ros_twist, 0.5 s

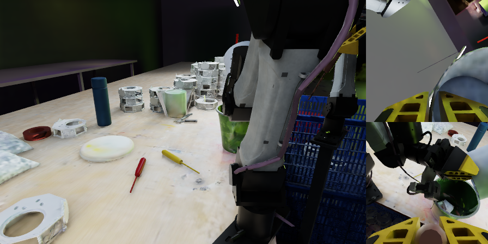R -11 -37 327, 66 63 -41, 74 -64 21, 17. L 157 -2 275, 10 -96 28, 62 -16 -77, 8. Camera -124 629 342, 65 -68 -35, -72 -69 0

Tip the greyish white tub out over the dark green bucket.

right_twist: {linear: {x: 0.000, y: 0.000, z: 0.000}, angular: {x: 0.00, y: 0.00, z: 0.00}}
right_gripper: {position: 0.002}
left_twist: {linear: {x: -0.001, y: -0.001, z: 0.001}, angular: {x: 0.00, y: 0.00, z: 0.00}}
left_gripper: {position: 0.000}
